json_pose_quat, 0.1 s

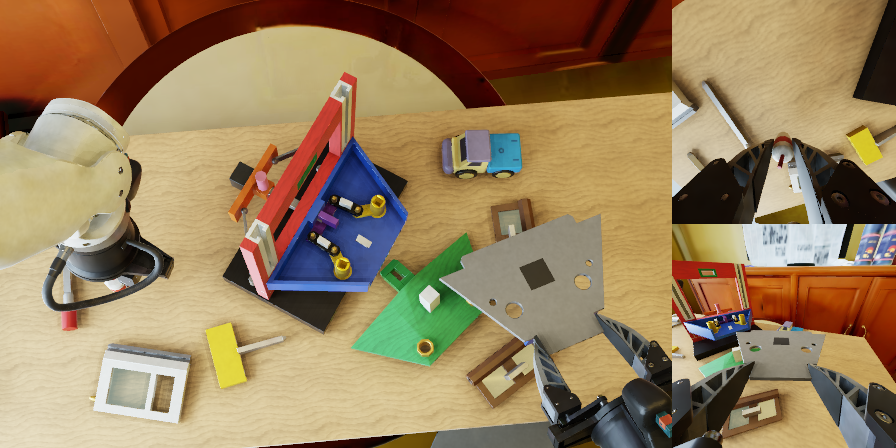R 227 -243 174, 89 26 -38, 27 -96 -3, 66. L 360 225 128, -12 5 -99, -45 -90 0, 22. Camera 110 14 1064, 29 -4 -96, -12 -99 0
{"right": {"position": [0.227, -0.243, 0.174], "rotation": [0.088, -0.824, -0.105, -0.549], "gripper": 0.066}, "left": {"position": [0.360, 0.225, 0.128], "rotation": [0.013, -0.971, 0.229, 0.063], "gripper": 0.022}}

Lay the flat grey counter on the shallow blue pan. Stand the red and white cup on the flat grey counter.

{"right": {"position": [0.267, -0.200, 0.187], "rotation": [0.158, -0.790, -0.202, -0.557], "gripper": 0.025}, "left": {"gripper": 0.000}}
